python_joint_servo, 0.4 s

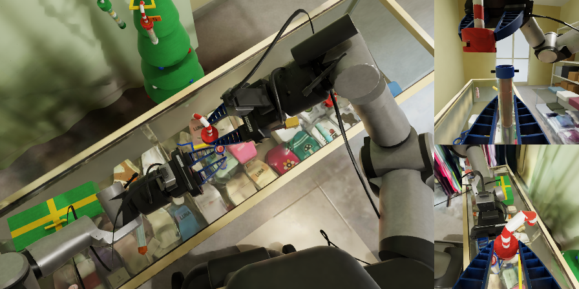R joints -59 -44 10 -100 -103 91 -126, 369 -9 294, -5 82 -58, 100 7 0, 36. L joints -52 64 -84 -104 -138 47 -106, 340 -15 200, 21 -96 21, -98 -20 5, 22. Camera 186 31 910, 25 -6 -97, -25 -97 0
right.servo_j([-1.028, -0.762, 0.179, -1.752, -1.792, 1.583, -2.197])
right.gripper.move(0.036)
left.servo_j([-0.908, 1.113, -1.464, -1.819, -2.402, 0.813, -1.848])
left.gripper.move(0.022)

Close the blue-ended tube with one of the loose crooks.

right.gripper.move(0.000)
left.servo_j([-1.150, 1.118, -1.697, -1.681, -2.337, 0.964, -1.884])
left.gripper.move(0.000)
